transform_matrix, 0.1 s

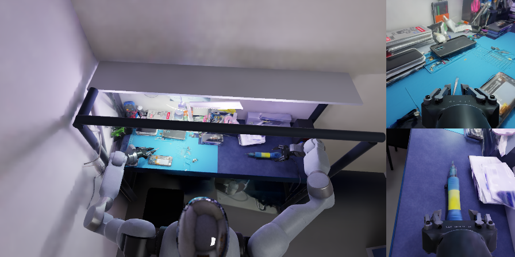R 610 -463 69, 28 46 -84, 95 -2 30, 63. L 617 337 19, 61 -53 -59, -66 -75 1, 23. Camera -100 19 1361, 56 4 -83, 7 -100 0
right matrix: -0.127 0.953 0.277 0.610 0.886 -0.016 0.463 -0.463 0.445 0.304 -0.842 0.069; gripper: 0.063
left matrix: 0.446 -0.657 0.608 0.617 -0.382 -0.754 -0.534 0.337 0.809 0.006 -0.587 0.019; gripper: 0.023

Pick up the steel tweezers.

right matrix: -0.126 0.952 0.277 0.610 0.886 -0.018 0.463 -0.463 0.446 0.304 -0.842 0.069; gripper: 0.064
left matrix: 0.446 -0.655 0.610 0.621 -0.381 -0.756 -0.532 0.333 0.810 0.005 -0.587 0.018; gripper: 0.022
